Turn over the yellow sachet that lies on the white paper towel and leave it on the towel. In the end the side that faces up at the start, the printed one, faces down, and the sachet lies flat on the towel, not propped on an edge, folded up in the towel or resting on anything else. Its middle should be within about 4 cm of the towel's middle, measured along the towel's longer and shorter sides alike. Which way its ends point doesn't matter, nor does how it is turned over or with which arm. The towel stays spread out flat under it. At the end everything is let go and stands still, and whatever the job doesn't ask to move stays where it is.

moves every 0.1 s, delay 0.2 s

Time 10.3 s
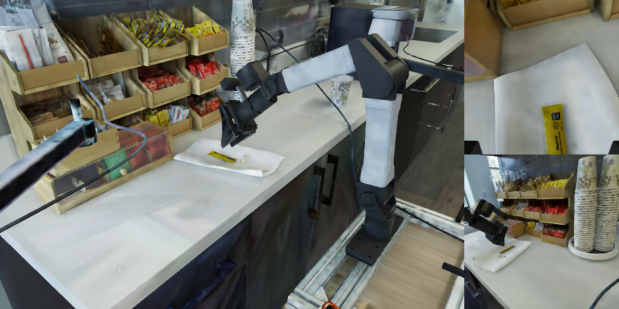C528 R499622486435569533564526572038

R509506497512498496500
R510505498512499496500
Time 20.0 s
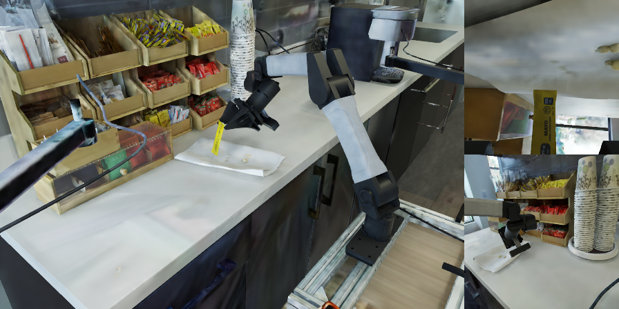C528 R495608492433561457559507419029

R502507499492503498500
R502507499493502498500
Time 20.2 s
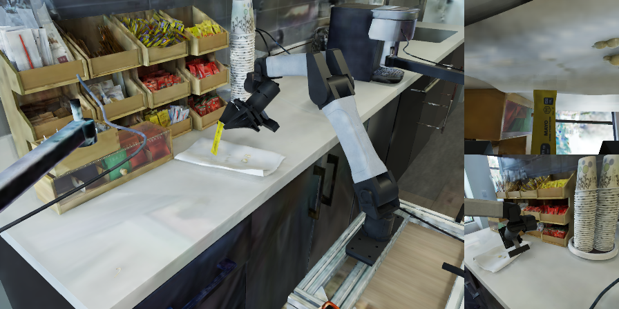C528 R494608493433560456557504418029

R502506499494501499500
R502506499496501499500
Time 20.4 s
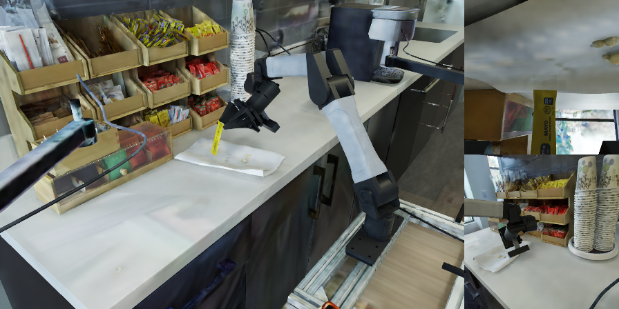C528 R494608493432559455556502417029

R501504499
R501502499
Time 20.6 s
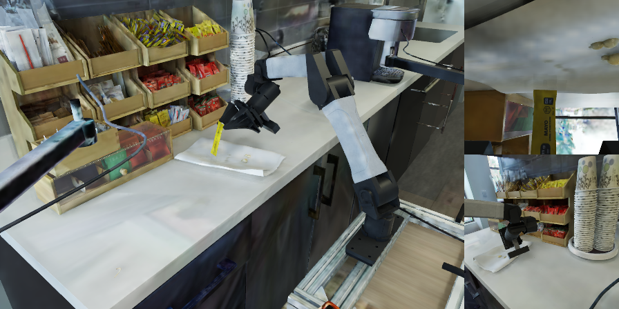C528 R494609493432558455556501417029

hold
hold
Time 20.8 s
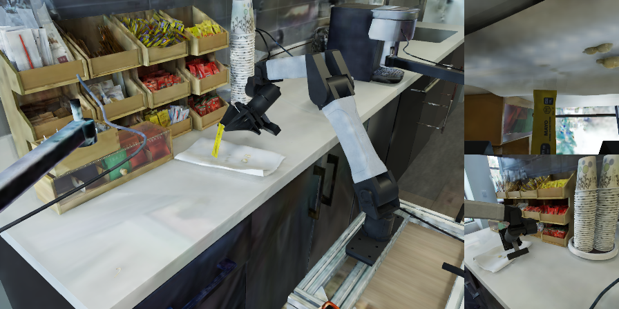C528 R495610492432558454555498417029

R500507500
R500515500
R505516503501500498500
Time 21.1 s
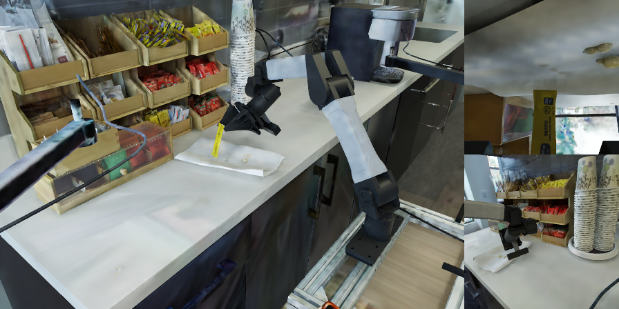C528 R495610492432557454555498417029

R510512506502500497500
R512509508503499497500
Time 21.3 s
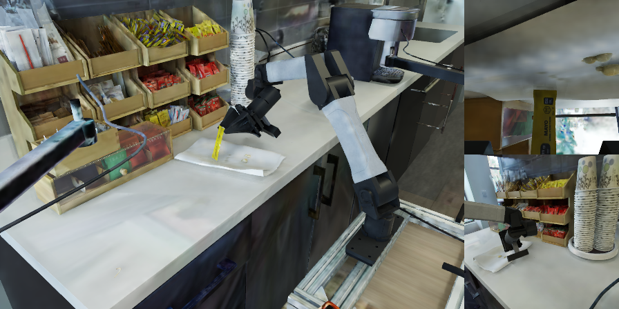C528 R495612492432557454555498417029

R512510508505499496500
R510510508506498495500
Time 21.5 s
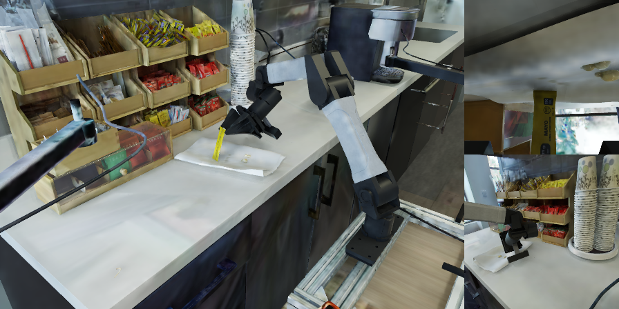C528 R496613493432557454554497416029

R508510507507498495500
R507509506507498495500
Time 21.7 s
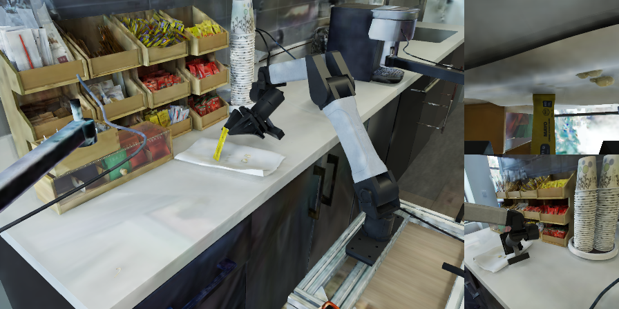C528 R498614494432557454554496416029

R507509506506498496500
R508509507506498497500
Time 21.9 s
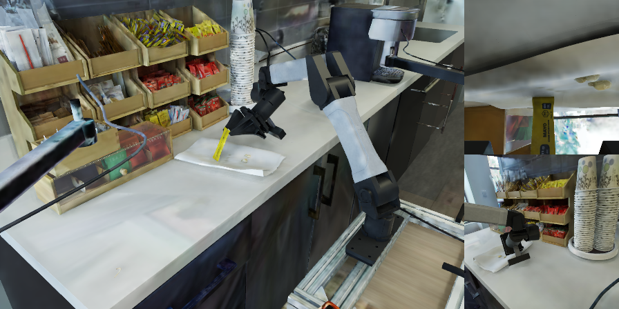C528 R499614495433558454554496416029

R507509506505498497500
R505507505505498497500
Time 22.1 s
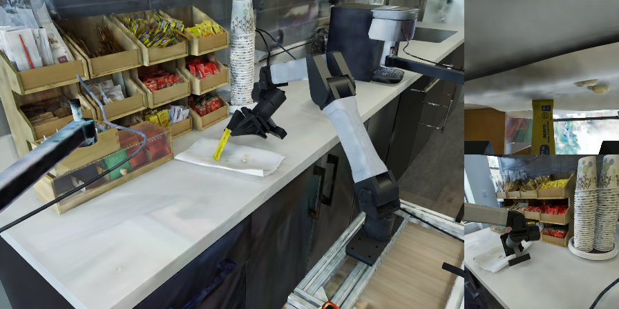C528 R500615495433559455554496416029

R503504503505498497500
R501503503506497498500
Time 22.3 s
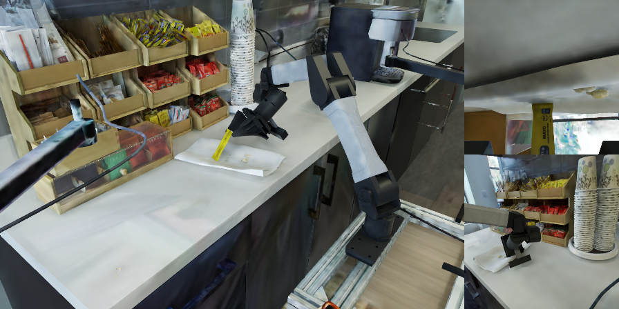C528 R501616496434560455554496416029

R501502503506498498500
R501502503505498498500
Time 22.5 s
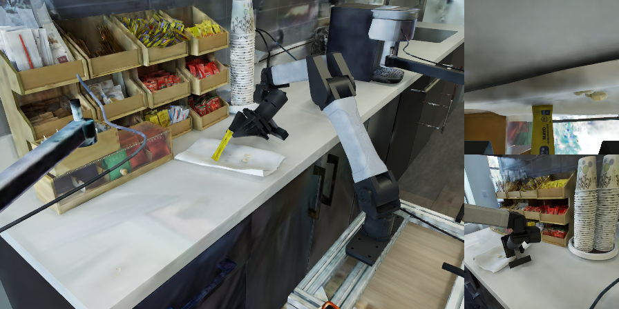C528 R501616496434560455554495416029

R501502502504498498500
R500501501504498499500
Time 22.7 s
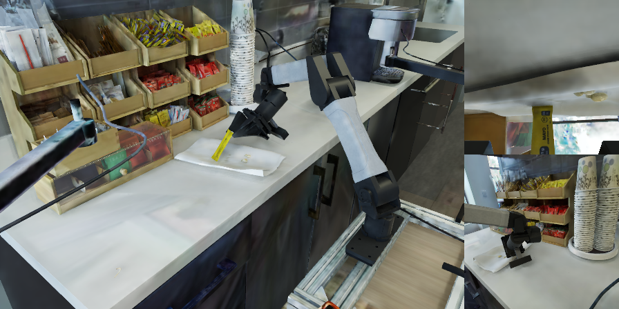C528 R501617496434561455554496416029

hold
hold
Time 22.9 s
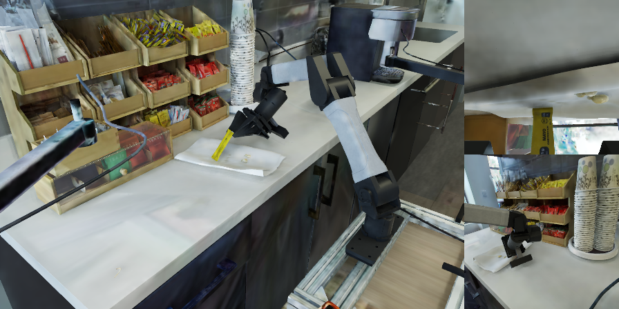C528 R501617497435562456555498416029

hold
hold
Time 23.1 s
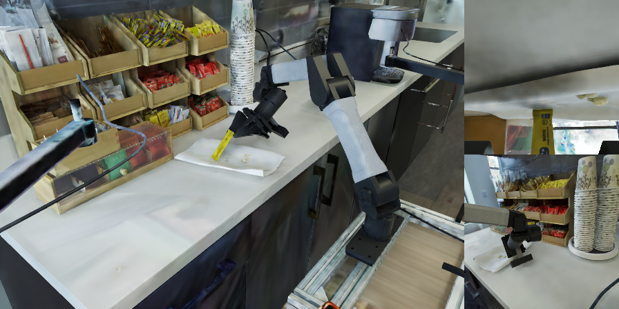C528 R501617497436563456555499417029

hold
R500498500500501501514
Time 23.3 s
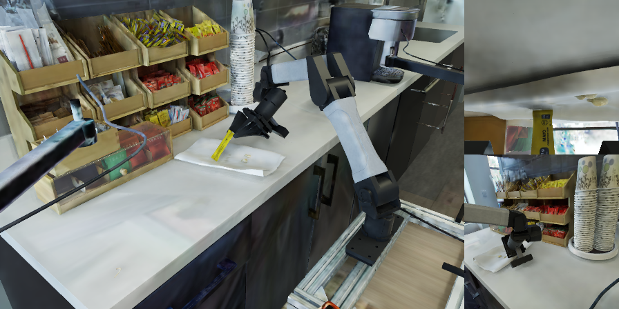C528 R502617497436563456555499417029

R500498500499501500513
R500491499499500500505
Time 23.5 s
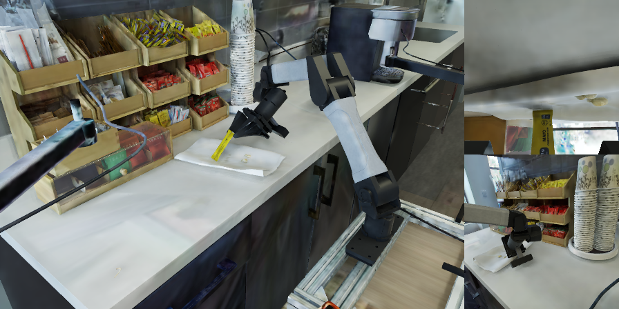C528 R502617497436564456555499417033

R499484499
R504478505500505501500
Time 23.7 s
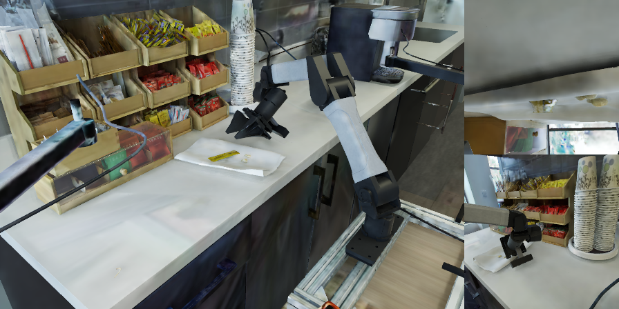C528 R502617497436564456555498417043

R509476509500511502500
R513472509500515501500
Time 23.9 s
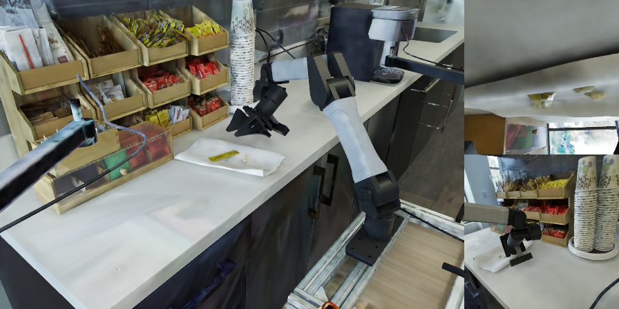C528 R502615497437564456555498417041

R517463510499517501500
R512465506499513502500
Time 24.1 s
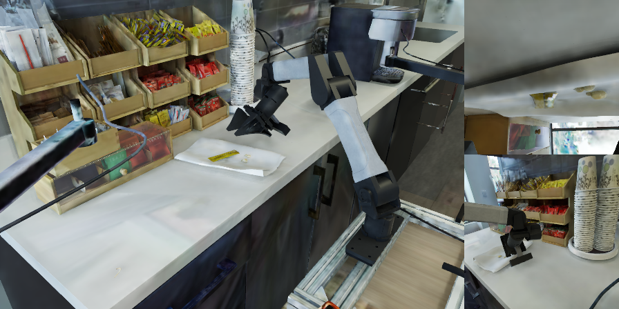C528 R503615499435564460550498414041

R506474502499508502500
R502485498498504501500
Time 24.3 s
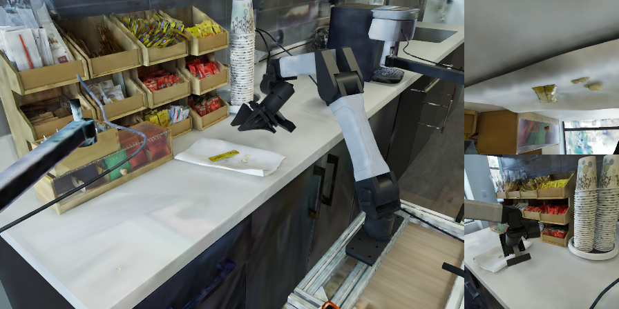C528 R505611500432564464545498411041

R501489496498503501500
R501489496499502502500
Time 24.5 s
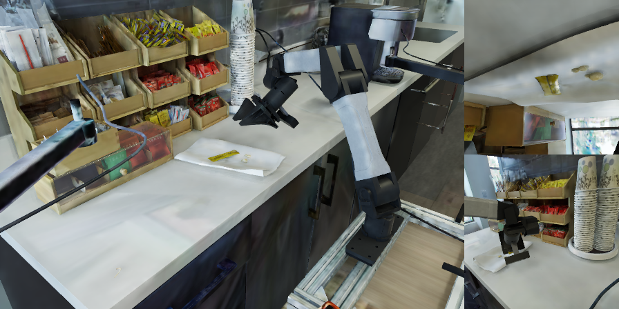C528 R506609501431565467542498409041

R502489496
R501488497
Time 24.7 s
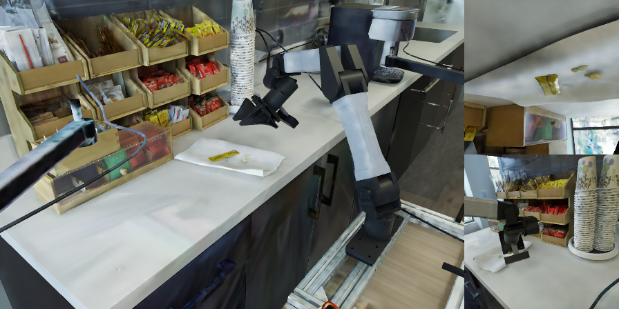C528 R506609501431565467541497409041

R500488498
R500492499
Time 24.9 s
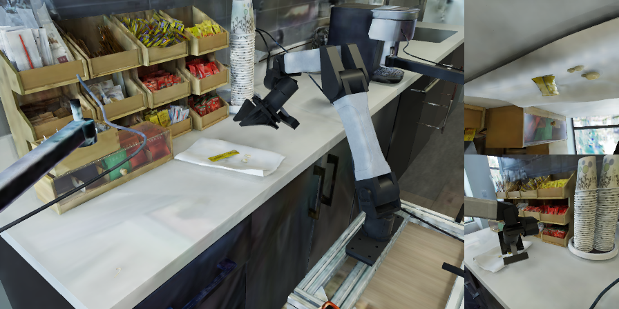C528 R506608501431564466541496409041

R500498500
hold
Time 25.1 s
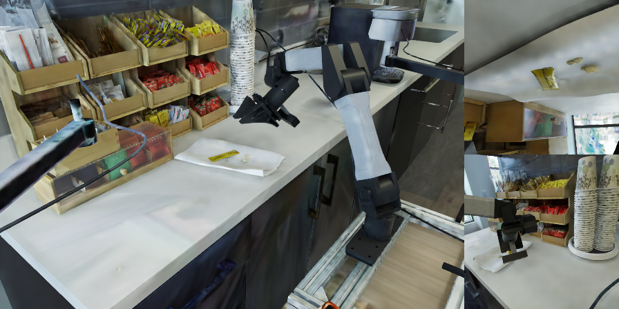C528 R506606500430563468540498409041

R501502501
R501502501
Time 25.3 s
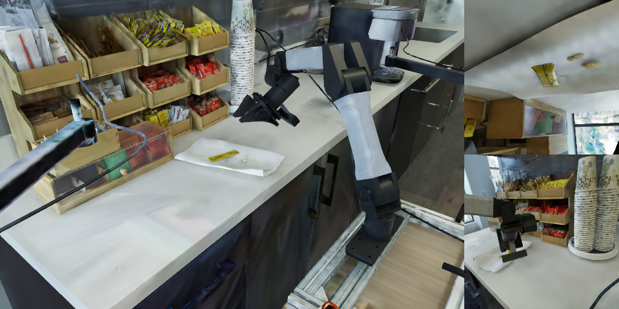C528 R506605500430563468540498409041

R501502501
hold
hold
